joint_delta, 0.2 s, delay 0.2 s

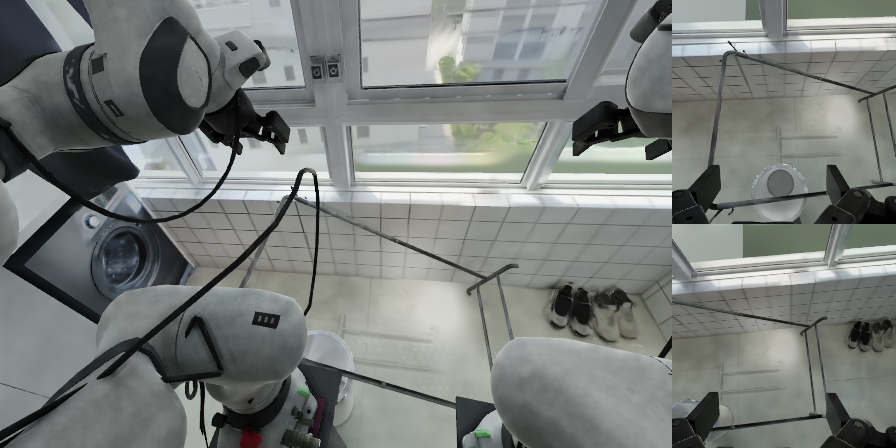R joints -4 -65 -7 -161 -2 126 -8, 349 -286 1504, 49 1 -87, -2 -100 -2, 88. L joints 6 -60 6 -162 0 127 7, 352 289 1477, 44 -1 -90, 3 -100 2, 88. Camera -107 0 1809, 64 22 -74, 22 -97 -10

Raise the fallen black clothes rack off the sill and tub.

L532693520566504589550500
